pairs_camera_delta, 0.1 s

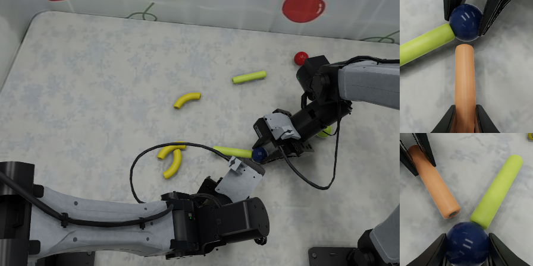R 134 43 686, -67 55 50, -40 -83 39, 34. L 73 112 654, 40 -24 89, 82 53 -22, 16. Camera 678, -1 -41 -91

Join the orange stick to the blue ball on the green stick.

R: position x=+0 y=+0 z=+0 rotation rx=+0.0 ry=+0.1 rz=+0.0 grip=-11 | L: position x=+4 y=-2 z=+0 rotation rx=-0.3 ry=+0.4 rz=+0.8 grip=-15
